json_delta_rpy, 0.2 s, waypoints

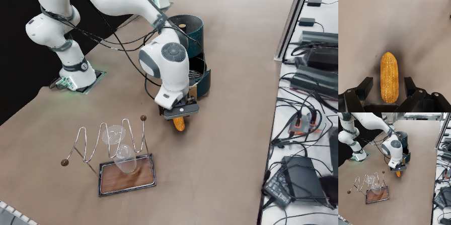R 625 -95 49, -10 15 -98, -82 -58 0, 62. Camera 888 -607 724, -34 57 -75, 91 41 -10

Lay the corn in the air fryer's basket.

{"arm": {"position": {"x": 0.6, "y": 0.0, "z": -7.2}, "rotation": {"roll": 0.0, "pitch": 0.1, "yaw": 0.0}, "grip": 1.00}}
